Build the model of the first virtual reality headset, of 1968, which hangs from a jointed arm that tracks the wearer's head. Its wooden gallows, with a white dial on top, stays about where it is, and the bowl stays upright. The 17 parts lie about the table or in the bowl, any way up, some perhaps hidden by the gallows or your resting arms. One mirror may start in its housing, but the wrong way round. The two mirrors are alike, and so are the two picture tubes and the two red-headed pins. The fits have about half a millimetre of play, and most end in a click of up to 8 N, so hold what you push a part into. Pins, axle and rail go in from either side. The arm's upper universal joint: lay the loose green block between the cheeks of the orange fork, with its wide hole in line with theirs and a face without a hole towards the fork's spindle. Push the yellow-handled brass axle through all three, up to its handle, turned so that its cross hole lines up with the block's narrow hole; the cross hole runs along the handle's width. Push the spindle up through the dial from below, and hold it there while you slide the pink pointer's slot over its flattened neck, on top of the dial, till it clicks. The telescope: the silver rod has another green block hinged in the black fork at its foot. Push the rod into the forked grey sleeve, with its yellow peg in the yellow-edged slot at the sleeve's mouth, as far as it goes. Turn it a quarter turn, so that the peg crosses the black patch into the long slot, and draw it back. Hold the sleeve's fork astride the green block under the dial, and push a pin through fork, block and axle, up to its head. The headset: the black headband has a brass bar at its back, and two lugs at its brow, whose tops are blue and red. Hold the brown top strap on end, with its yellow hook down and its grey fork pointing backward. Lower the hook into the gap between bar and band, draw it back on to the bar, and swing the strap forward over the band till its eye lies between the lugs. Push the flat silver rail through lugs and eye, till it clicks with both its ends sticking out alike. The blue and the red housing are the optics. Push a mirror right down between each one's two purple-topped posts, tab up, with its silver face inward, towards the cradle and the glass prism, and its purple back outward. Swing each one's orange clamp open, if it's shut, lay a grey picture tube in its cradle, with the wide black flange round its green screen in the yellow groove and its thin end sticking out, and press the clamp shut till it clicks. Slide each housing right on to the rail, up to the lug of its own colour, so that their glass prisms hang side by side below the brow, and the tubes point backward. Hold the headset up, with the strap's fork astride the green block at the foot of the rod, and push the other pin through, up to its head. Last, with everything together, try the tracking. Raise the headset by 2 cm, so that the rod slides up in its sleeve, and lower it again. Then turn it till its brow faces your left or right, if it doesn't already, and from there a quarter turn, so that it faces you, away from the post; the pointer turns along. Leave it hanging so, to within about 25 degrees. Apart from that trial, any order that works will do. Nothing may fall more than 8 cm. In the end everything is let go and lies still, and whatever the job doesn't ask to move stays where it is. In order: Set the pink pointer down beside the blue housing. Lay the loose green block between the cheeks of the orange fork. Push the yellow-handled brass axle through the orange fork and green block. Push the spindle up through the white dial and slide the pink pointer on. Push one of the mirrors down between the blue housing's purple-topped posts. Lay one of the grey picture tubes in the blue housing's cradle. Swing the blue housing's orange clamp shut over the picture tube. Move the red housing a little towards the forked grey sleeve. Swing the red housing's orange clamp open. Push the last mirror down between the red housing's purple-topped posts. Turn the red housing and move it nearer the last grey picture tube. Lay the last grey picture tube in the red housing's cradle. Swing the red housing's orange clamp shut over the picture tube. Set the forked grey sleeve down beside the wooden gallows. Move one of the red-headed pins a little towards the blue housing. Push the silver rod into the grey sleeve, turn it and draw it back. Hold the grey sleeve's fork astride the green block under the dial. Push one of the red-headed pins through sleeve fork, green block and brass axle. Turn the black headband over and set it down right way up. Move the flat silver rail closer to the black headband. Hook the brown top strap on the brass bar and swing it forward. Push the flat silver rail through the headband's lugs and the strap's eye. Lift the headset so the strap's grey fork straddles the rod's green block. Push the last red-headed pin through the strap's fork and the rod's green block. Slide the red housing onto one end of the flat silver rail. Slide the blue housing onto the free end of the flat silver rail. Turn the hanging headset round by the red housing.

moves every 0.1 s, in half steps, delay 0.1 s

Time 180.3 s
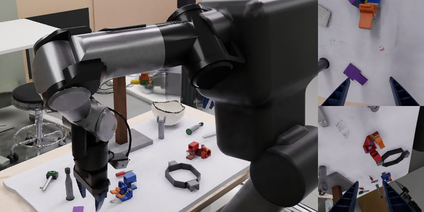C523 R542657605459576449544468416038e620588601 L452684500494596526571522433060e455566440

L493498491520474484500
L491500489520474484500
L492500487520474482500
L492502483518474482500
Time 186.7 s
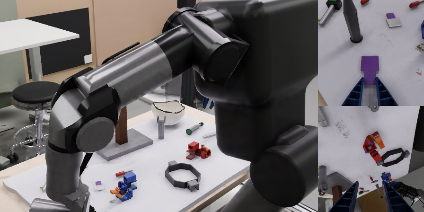C523 R542657605459576449544468416038e620588601 L442693500493557582600501509017e464588437

hold
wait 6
R493502491502496502500 L499490496
R486504482503492506500 L499482494500498500490
R481504475503492508500 L497478492
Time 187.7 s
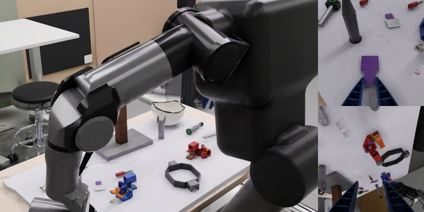C523 R541657603459576449547470417038e620588601 L443692499493557582600501508017e463587436

R483506476503492506500 L499478494498496498490
R483506476503492506500 L497478490
R483506476503492508500 L497476494
R485506478503492508500 L497480496
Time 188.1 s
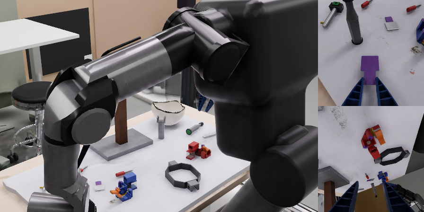C523 R537658599458575449552474419038e619590600 L443688497493558581600499509017e462582434

R487506478503492506500 L494486501498494500490
R485504476503492506500 L492490503494490499490
R483504474503492506500 L493490505494490497490
R481506475503490508500 L493490505494490497490
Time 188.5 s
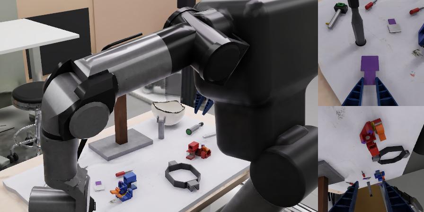C523 R534658594457574449558479421038e619592599 L442686497489561578599499515017e462578432

R481506475503490508500 L491490505494490499490
R481506475503492508500 L491490507494490497490
R484502480501492506500 L494494503494492497490
R485504478501492506500 L493494505496492498490
